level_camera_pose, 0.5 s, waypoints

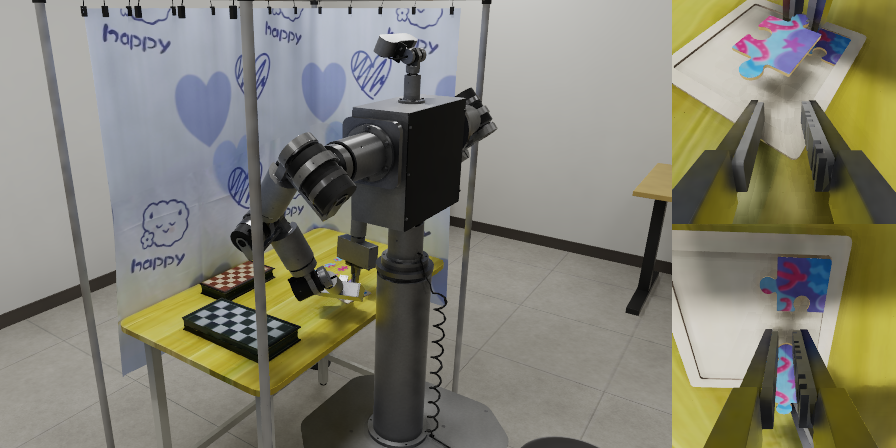R 63 859 1777, -5 100 -4, 68 0 -73, 8. L 35 883 1726, 23 61 76, 96 0 -29, 20. Camera 901, 0 34 94, 100 0 0
R516715694495600496568500427008 L509721681523561576596500471020

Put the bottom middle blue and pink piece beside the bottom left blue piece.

R503707703481598491570507429007 L509721681522562575596500472020
